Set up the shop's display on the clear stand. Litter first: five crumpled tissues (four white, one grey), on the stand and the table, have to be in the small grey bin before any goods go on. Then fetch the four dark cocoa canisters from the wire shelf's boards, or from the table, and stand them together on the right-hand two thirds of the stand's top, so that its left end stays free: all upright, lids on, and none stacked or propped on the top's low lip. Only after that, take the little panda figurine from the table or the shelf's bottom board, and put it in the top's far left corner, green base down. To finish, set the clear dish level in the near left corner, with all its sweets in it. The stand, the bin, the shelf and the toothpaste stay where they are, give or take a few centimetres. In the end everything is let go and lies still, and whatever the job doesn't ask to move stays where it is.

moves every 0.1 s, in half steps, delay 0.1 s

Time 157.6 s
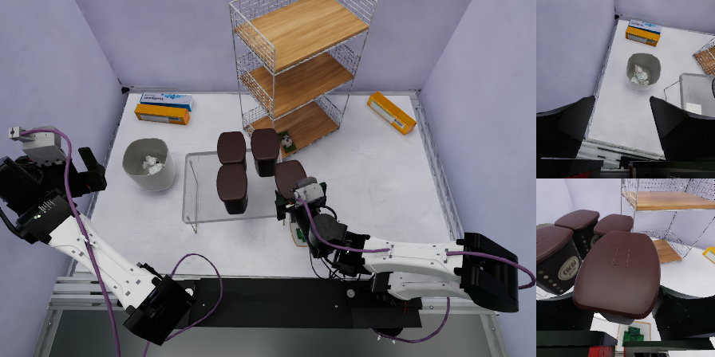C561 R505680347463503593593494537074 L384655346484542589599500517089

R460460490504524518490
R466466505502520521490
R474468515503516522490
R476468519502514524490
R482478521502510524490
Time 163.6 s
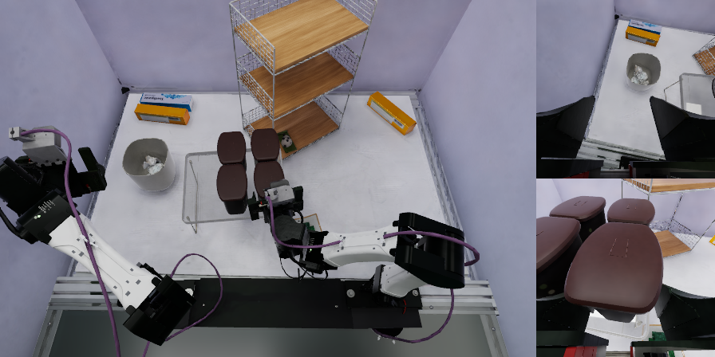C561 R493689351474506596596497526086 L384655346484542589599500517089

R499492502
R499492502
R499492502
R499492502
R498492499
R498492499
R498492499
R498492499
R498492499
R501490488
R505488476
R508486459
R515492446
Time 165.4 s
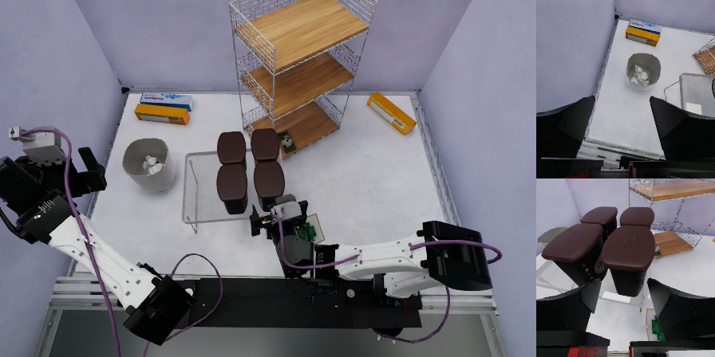C561 R494681337469504595595503531081 L384655346484542589599500517089

R531426471505504494500
R528410486506500495500
R526402499506500495500
R532432524506500489500
R535458541505498484500
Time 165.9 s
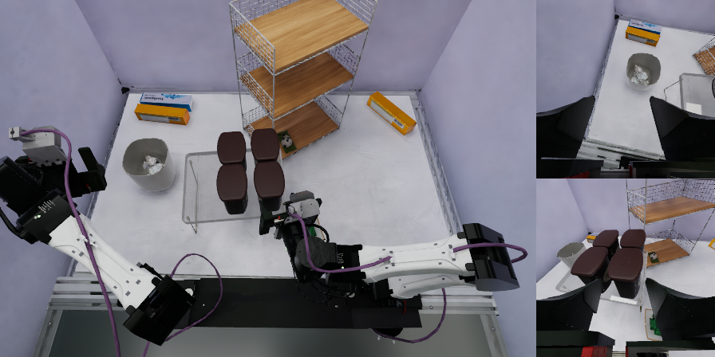C561 R499664333469499595594511531077 L384655346484542589599500517089

R538488560504498481500
R534504568503494480500
R526512562504490481500
R524522562503488480500
R524528562500486480500
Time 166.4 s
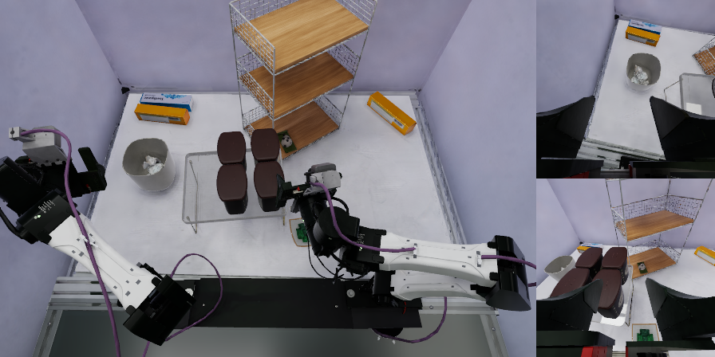C561 R509657346473497596596510527077 L384655346484542589599500517089

R526532569500486480500
R513530547499486482500
R508536546498482483500
R509540549498482483500
R519542561498486483500
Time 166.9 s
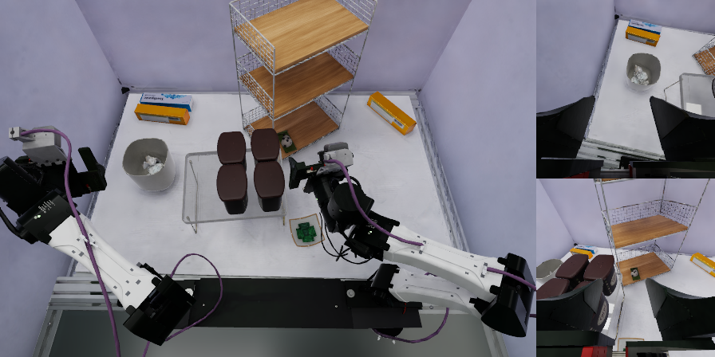C561 R516657358472497596596508528077 L384655346484542589599500517089

R518556566496486485500
R502564564496482485500
R491568553496482485500
R480572550498482486500
R474570548502482491500
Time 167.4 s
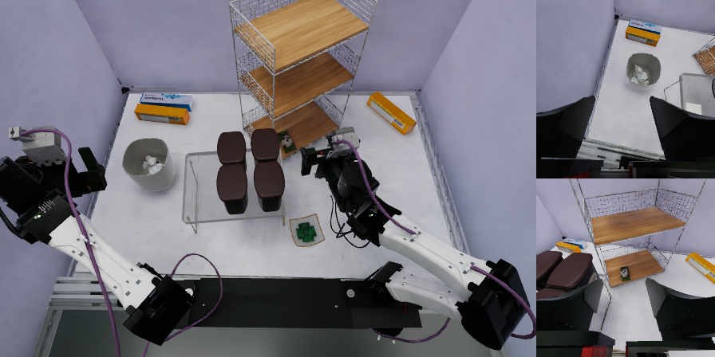C561 R523666371471503596596504529077 L384655346484542589599500517089

R475572554503484492500
R481580556503484492500
R483576552506482495500
R486570549508480496500
R486542532508482499500
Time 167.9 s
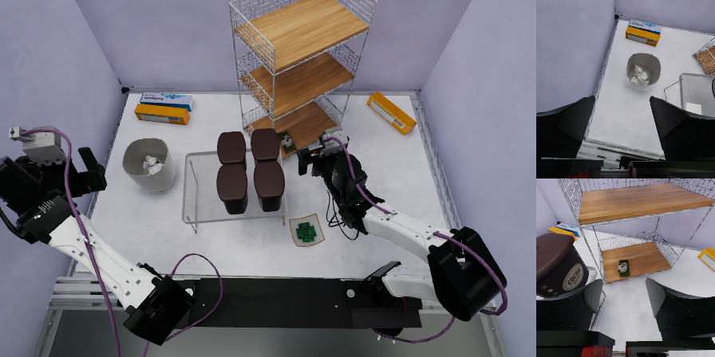C561 R522681380466508594594501534077 L384655346484542589599500517089

R490540530510482500500
R495544531510480500500
R501566538508480499500
R498588536504478495500
R489584529505476496500
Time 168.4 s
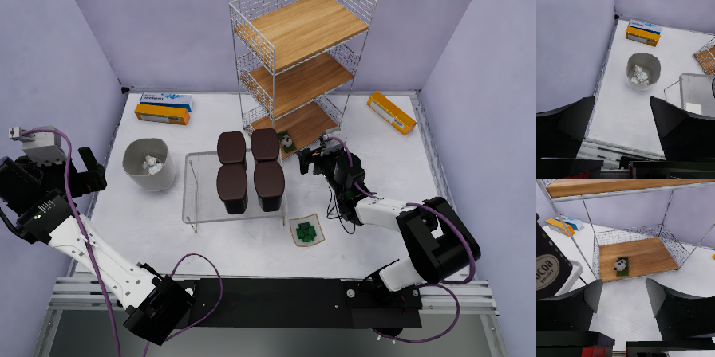C561 R523693388459509591591502541077 L384655346484542589599500517089

R481568526510474497500
R481542519513478500500
R482528517514480501500
R481514519517484500500
R480514520516486499500
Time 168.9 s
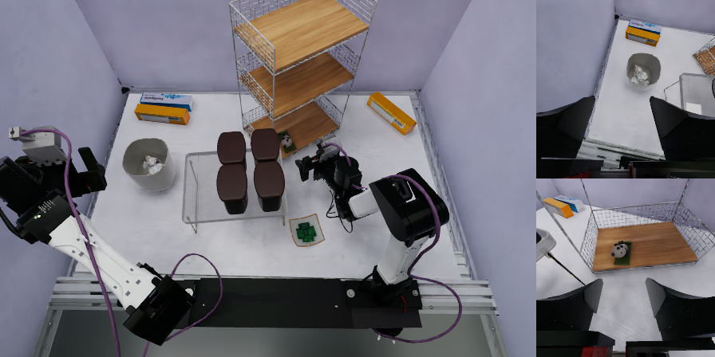C561 R522711392450514585586504550077 L384655346484542589599500517089

R483516520514488498500
R487510518513490500500
R491506516513490500500
R492506514511492498500
R490506513511492498500
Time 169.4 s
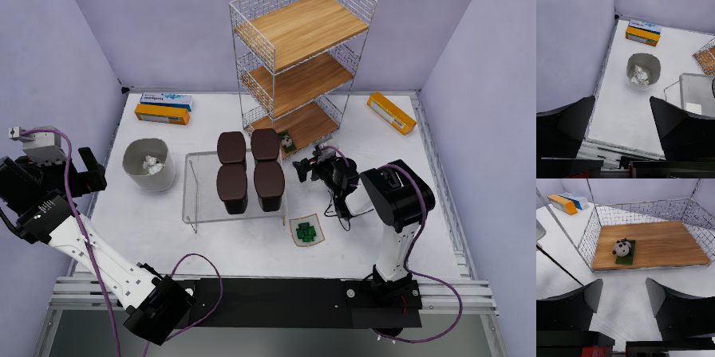C561 R520716394446513583584504554077 L384655346484542589599500517089

R490508513511492498500
R490510513510494497500
R494508511510494497500
R497502508510496497500
R497498508510496497500
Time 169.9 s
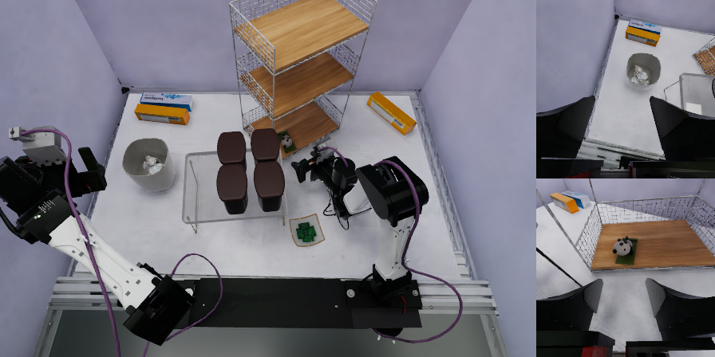C561 R519718395444512582582504556077 L384655346484542589599500517089

R498496506510498497500
R498498506508498496500
R498498506508498496500
R498500506507498498500
R499500504506498499500
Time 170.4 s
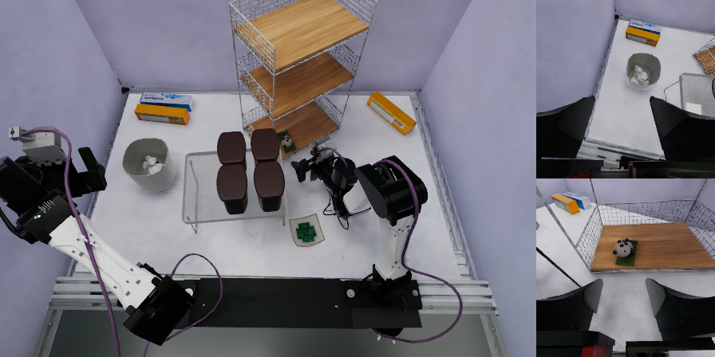C561 R519718396443511582582503557077 L384655346484542589599500517089

hold
hold
hold
hold
hold
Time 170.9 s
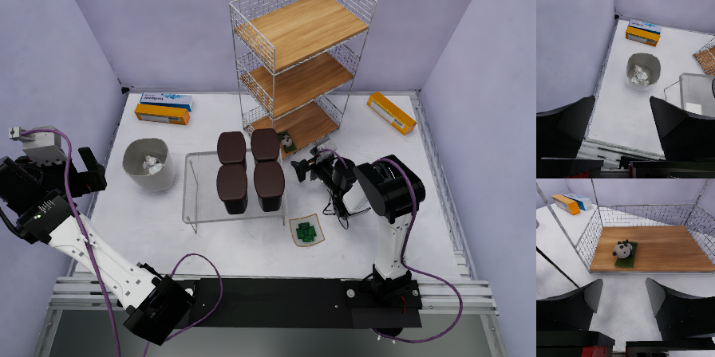C561 R519718396442509581582501558077 L384655346484542589599500517089

hold
R486502519
R471504539
R457510558
R454524555494500498500
R460534540488500496500
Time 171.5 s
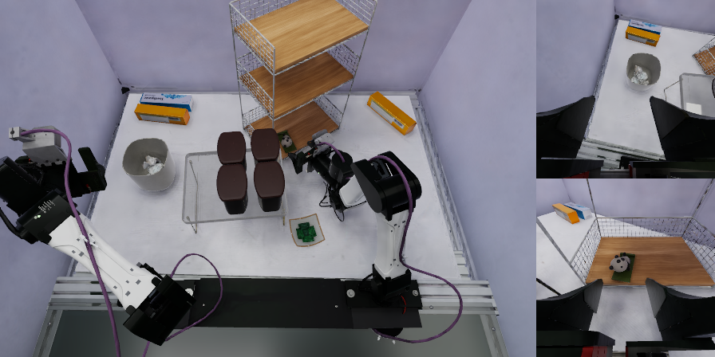C561 R517714403442504582582499558077 L384655346484542589599500517089

R467538531486502495500
R475534527488504496500
R481532523488504496500
R484532518488506496500
R488530513488504496500
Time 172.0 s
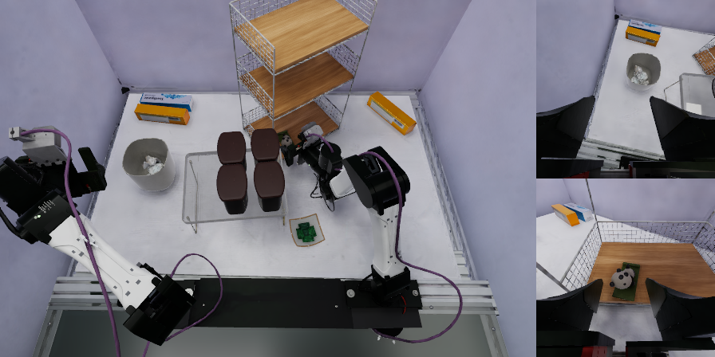C561 R509716411440504580580499560077 L384655346484542589599500517089

R486526512491504496500
R488528513491504496500
R484528511490504497500
R487528510491504496500
R488526506491504496500
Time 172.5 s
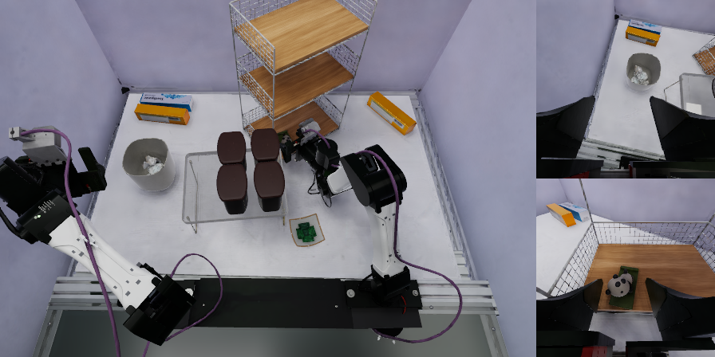C561 R508717414441505581581500559077 L384655346484542589599500517089

R493524502492504497500
R496524499492504497500
R497524498492504497500
R497522498492504497500
R497518498492504497500
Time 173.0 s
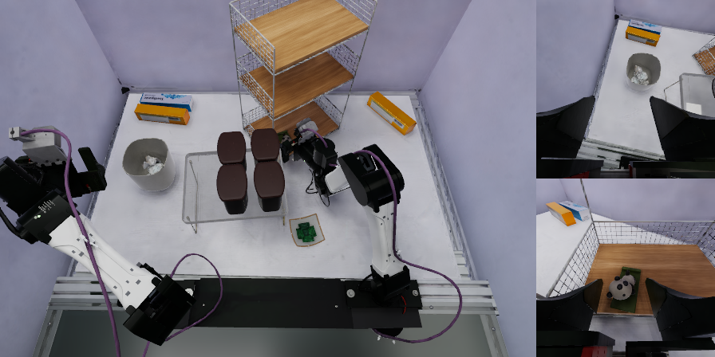C561 R506718415441505580581500559077 L384655346484542589599500517089

R497516498494502498500
R498514499494502498500
R498510499
R500504500
hold
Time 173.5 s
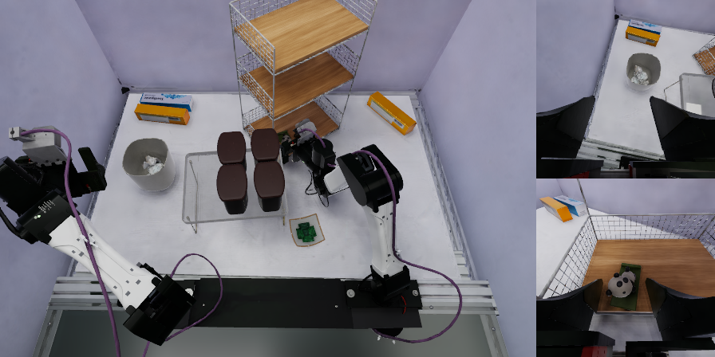C561 R506720415442509581582500558077 L384655346484542589599500517089

hold
R500496500
R500496500
R500496500
R500496500
R500496500
R500496500
R500496500
R500496500502500501494
R500496500502500501494
R500496500502500501488
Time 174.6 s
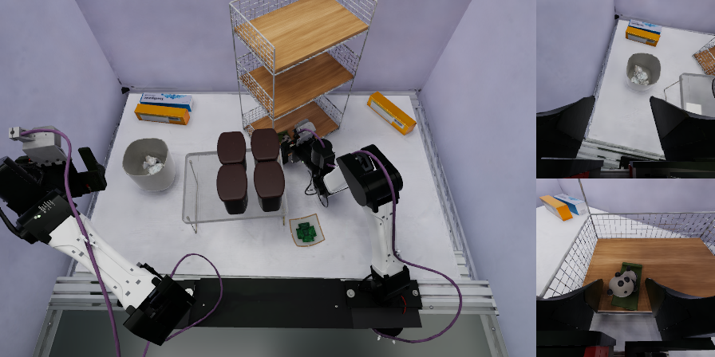C561 R506721415442510581582500558076 L384655346484542589599500517089

R500496500502500501488
R500496500502500501488
R500496500502500501488
R500496500502500501488
R500496500502500501488
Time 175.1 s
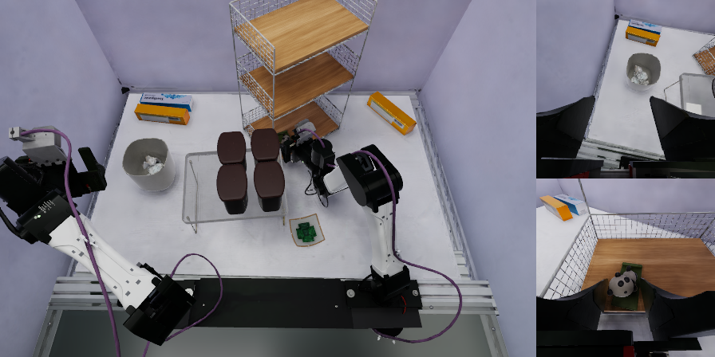C561 R506720415442509581582500558054 L384655346484542589599500517089

R500498500500500500488
R500500500500500500488
R501500498500500500488
R501500498500500500488
R501500498500500500494
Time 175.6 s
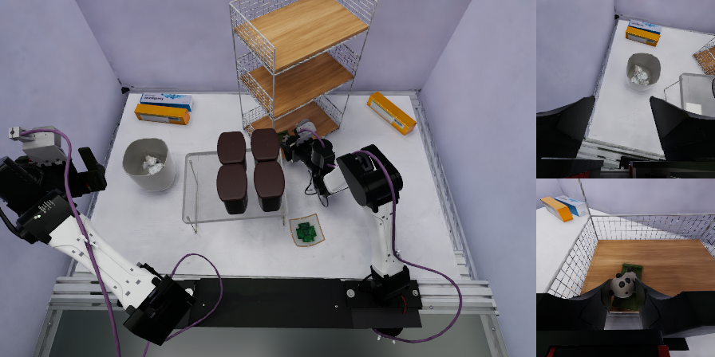C561 R506720415442509581582500558040 L384655346484542589599500517089

R501500498500500500494
R500492497500500500494
R498484496500500500504
R505474486
R511462478
R527464453
R541464438
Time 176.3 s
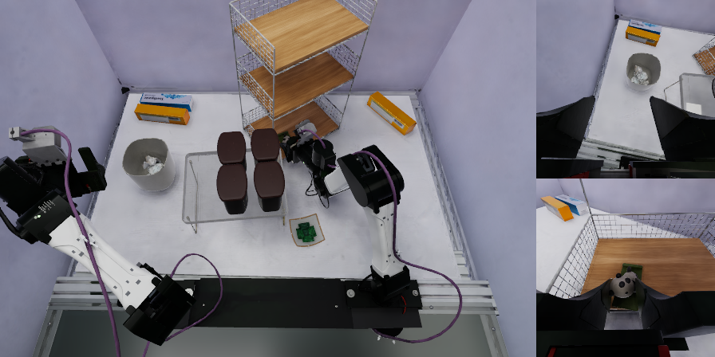C561 R507720413442510581582500558040 L384655346484542589599500517089

R534470451
R540468453
R543468449508500503500
R539468447508498503500
R537462450508498503500
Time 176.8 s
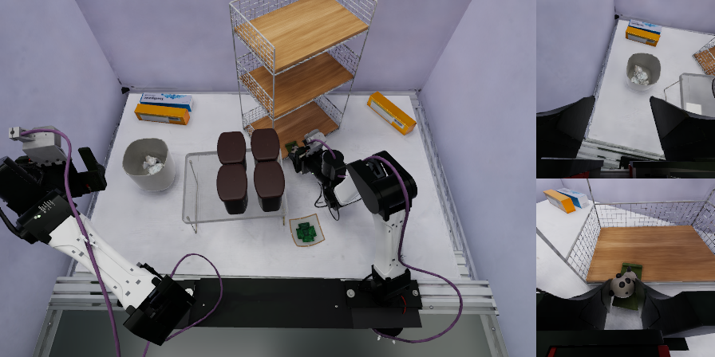C561 R513720403444513582582501557040 L384655346484542589599500517089

R529458457508498503500
R522432457509500504500
R514402461512500504500
R503368465512504504500
R499358462508506503500
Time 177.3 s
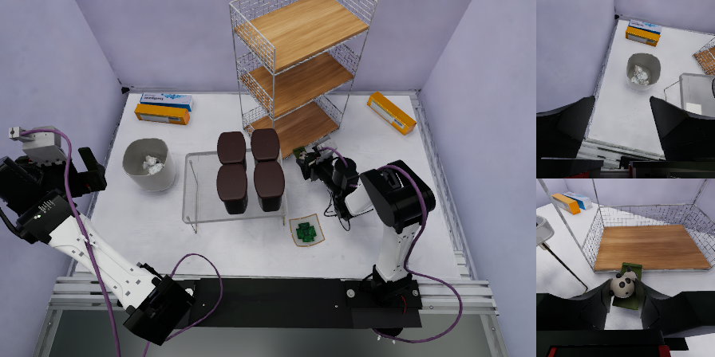C561 R519711393444510582583501556040 L384655346484542589599500517089

R493368452502508501500
R494386448494510498500
R494404451488512496500
R497406458485514496500
R488398459488516499500
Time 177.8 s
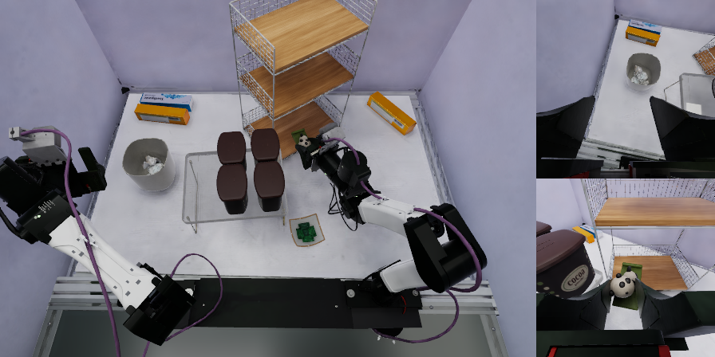C561 R516681385445499583583498555039 L384655346484542589599500517089

R482396457490516497500
R469408455490518497500
R457420453488518496500
R450446460486520495500
R449466467486520495500
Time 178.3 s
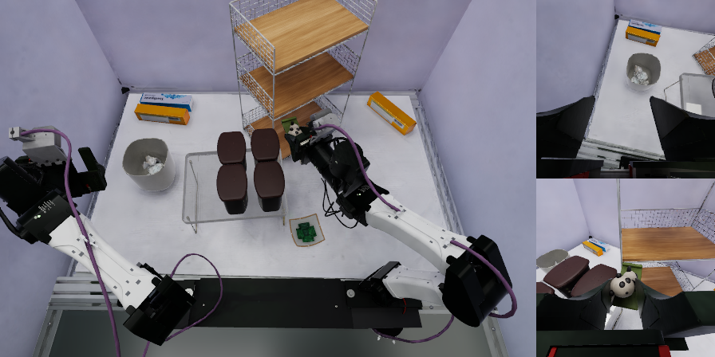C561 R508659377447497585585499553039 L384655346484542589599500517089

R451478476486522495500
R444494486488522493500
R436502492488522493500
R432502492489522494500
R429500495492522497500
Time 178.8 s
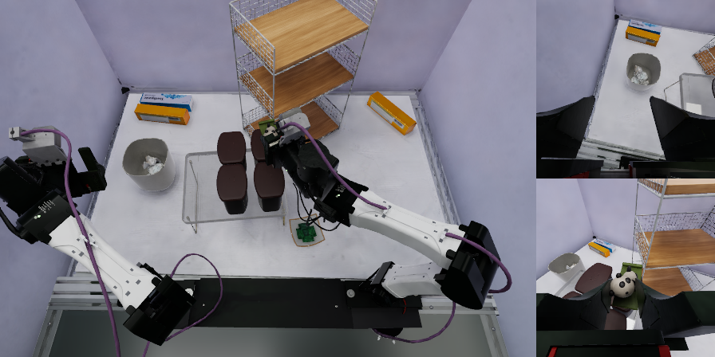C561 R491652369452502588588500548039 L384655346484542589599500517089

R428498499494522498500
R427498501494522498500
R428502504494522498500
R426506502494522498500
R427510501496522499500
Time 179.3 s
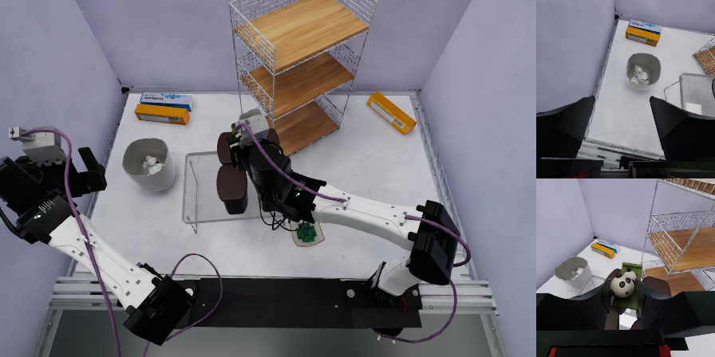C561 R475652368458505590591500542039 L384655346484542589599500517089

R426516500496522499500
R426518500496522499500
R426518500497524498500
R426520500497524498500
R427526498497524498500
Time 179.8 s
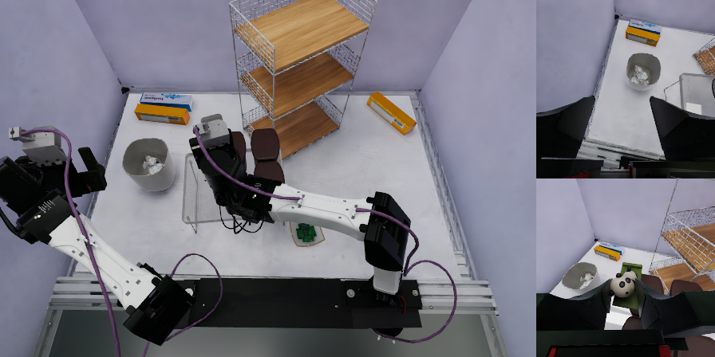C561 R455654367467505594594502533039 L384655346484542589599500517089

R437530498496524495500
R442544497496526495500
R445554497495528494500
R462552497495526494500
R477570498494526491500
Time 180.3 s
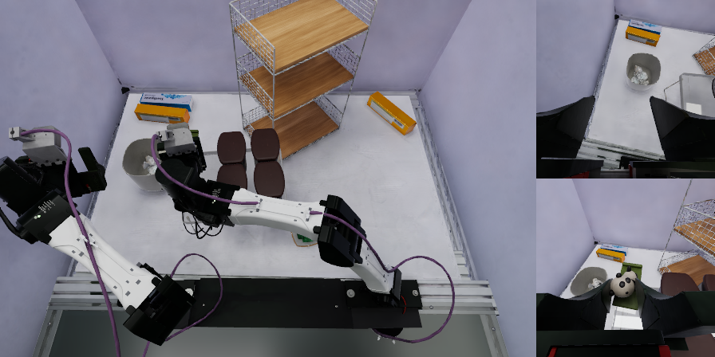C561 R438659367477504597597505523039 L384655346484542589599500517089

R493584500493526490500
R503564502496522492500
R510566503495520494500
R519562501495516494500
R519558501495516494500
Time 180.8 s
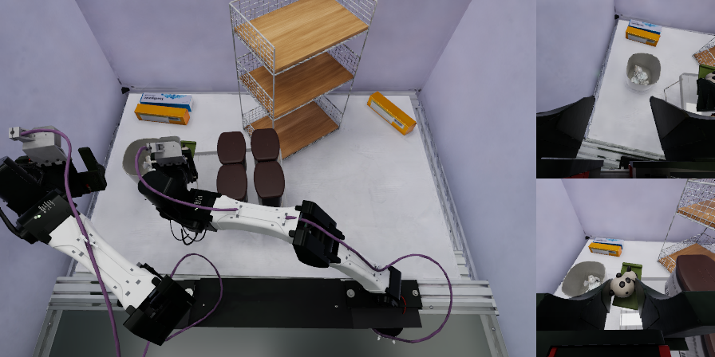C561 R435670368487507599599504513039 L384655346484542589599500517089

R519560501496514492500
R522566501496512489500
R524564501497508488500
R524554501498508489500
R522538501499506494500
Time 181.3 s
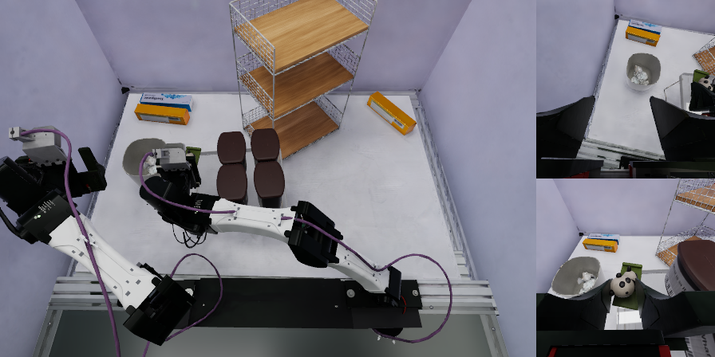C561 R436677368491509599600504509039 L384655346484542589599500517089

R520516503501506498500
R522508504500506500500
R525506503500506500500
R525498503500506500500
R522492504502506501500
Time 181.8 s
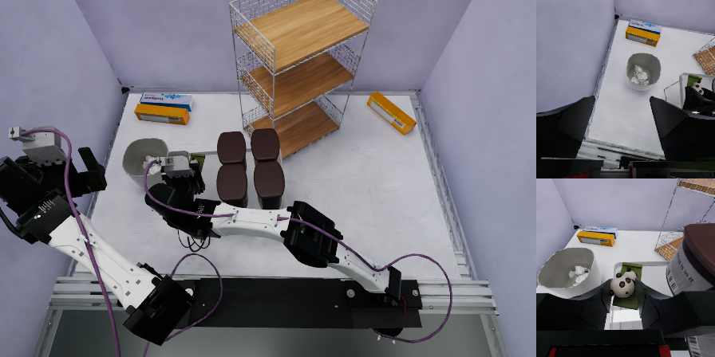C561 R437685368491510599600500509039 L384655346484542589599500517089

R521480505502506501500
R519474504502506504500
R519474504502506501500
R521476505502506501500
R519476504502506501500
